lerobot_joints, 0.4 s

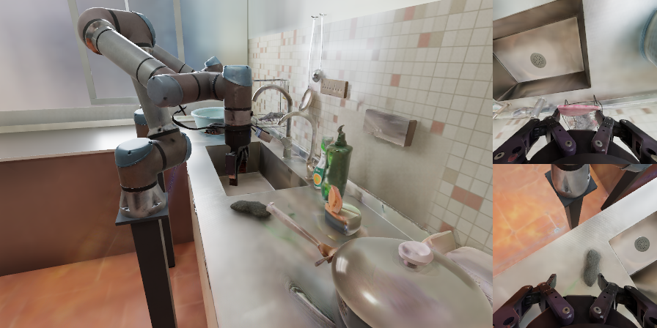R joints 39 -109 133 -113 -90 -18, 303 -444 356, 0 0 -100, 53 85 0, 87. L joints 78 -96 130 -158 -91 0, 529 297 419, 56 -13 -82, 21 98 -1, 78. Camera 130 -1134 701, 25 89 -38, 96 -28 0
{"right_j1.pos": 38.9, "right_j2.pos": -109.2, "right_j3.pos": 132.8, "right_j4.pos": -113.0, "right_j5.pos": -89.9, "right_j6.pos": -18.4, "right_grip.pos": 100, "left_j1.pos": 77.5, "left_j2.pos": -96.3, "left_j3.pos": 130.1, "left_j4.pos": -158.3, "left_j5.pos": -90.5, "left_j6.pos": 0.2, "left_grip.pos": 89}

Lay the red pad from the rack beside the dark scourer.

{"right_j1.pos": 38.9, "right_j2.pos": -109.2, "right_j3.pos": 132.8, "right_j4.pos": -113.0, "right_j5.pos": -89.9, "right_j6.pos": -18.4, "right_grip.pos": 100, "left_j1.pos": 69.4, "left_j2.pos": -98.0, "left_j3.pos": 132.9, "left_j4.pos": -160.1, "left_j5.pos": -88.9, "left_j6.pos": -2.2, "left_grip.pos": 43}
